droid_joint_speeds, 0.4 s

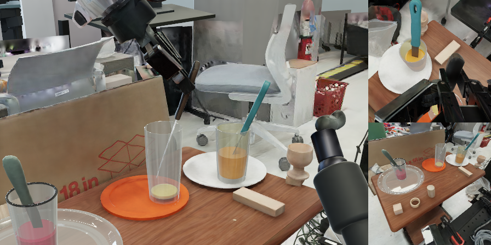R joints 3 41 1 -72 -26 83 -37, 612 -80 213, -44 -45 -77, -71 71 -1, 20. Camera 72 489 434, 65 -68 -35, -72 -69 0

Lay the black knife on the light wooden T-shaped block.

[-0.01, -0.20, 0.00, 0.11, -0.03, -0.27, -0.15, 1.00]
